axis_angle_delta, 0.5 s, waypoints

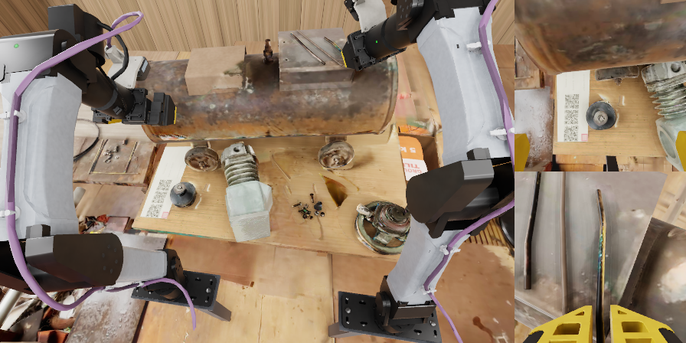R 457 -124 340, 60 35 -72, 53 -85 3, 7. L 275 300 312, 49 1 -87, 4 -100 1, 93. Camera -90 -20 694, 54 14 -83, 14 -99 -7

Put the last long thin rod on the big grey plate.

right position: 1.9 1.7 -0.2; rotation: 0.74 -0.34 0.58 4.3; gripper: 0.2
left position: 0.0 0.0 0.0
